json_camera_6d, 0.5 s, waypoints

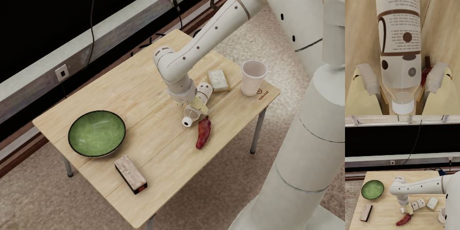R 75 -21 1279, 30 49 82, 87 22 -45, 96. Camera 1027, 0 -63 -78
{"arm": {"position": [0.075, -0.021, 1.279], "rotation": [0.399, -0.846, 0.354, 0.867, 0.221, -0.447], "gripper": 0.096}}

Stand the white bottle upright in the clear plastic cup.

{"arm": {"position": [0.076, -0.015, 1.286], "rotation": [0.396, -0.848, 0.351, 0.867, 0.219, -0.449], "gripper": 0.025}}
